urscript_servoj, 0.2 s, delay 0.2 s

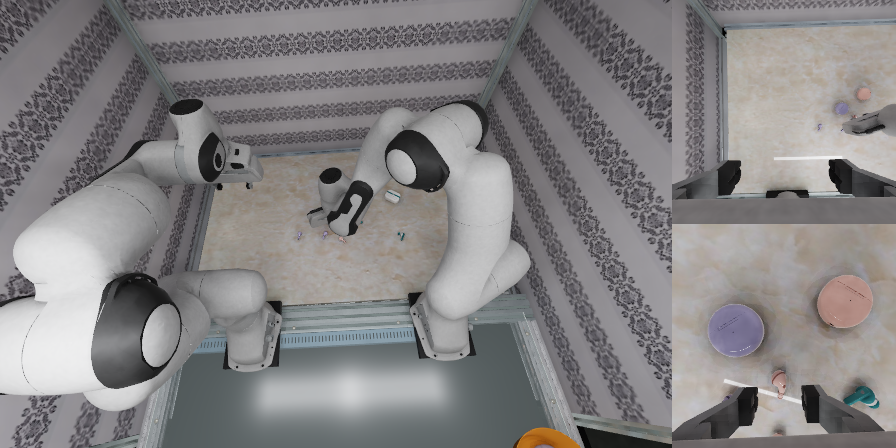R joints 27 28 12 -138 -22 164 86, 356 14 38, 0 -1 -100, 31 -95 1, 36. L joints 0 -39 0 -158 1 121 46, 333 309 328, 2 1 -100, -2 -100 -1, 78. Camera -191 -2 981, 49 1 -87, -5 -100 -5
servoj([0.4761, 0.4848, 0.2035, -2.4034, -0.3880, 2.8578, 1.4979]) # right
rq_move(137) # right
servoj([-0.0051, -0.6767, 0.0015, -2.7625, 0.0182, 2.1039, 0.7963]) # left
rq_move(0) # left

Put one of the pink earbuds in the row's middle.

servoj([0.4793, 0.5460, 0.1881, -2.3805, -0.4196, 2.9005, 1.4710]) # right
rq_move(133) # right
